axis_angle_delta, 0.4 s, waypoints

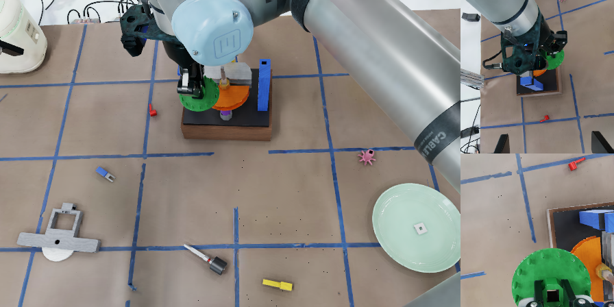R 569 58 264, 0 0 -100, 99 -13 1, 22. L 520 255 491, 30 -41 -86, -93 7 -35, 81. Camera 177 -28 802, 42 4 -91, -1 -100 -5

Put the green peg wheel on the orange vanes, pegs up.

right position: 2.9 -1.4 1.8; rotation: 0.00 0.03 1.00 4.1; gripper: 1.0
left position: 0.0 0.0 0.0; rotation: -0.02 -0.95 0.30 0.1; gripper: 8.1
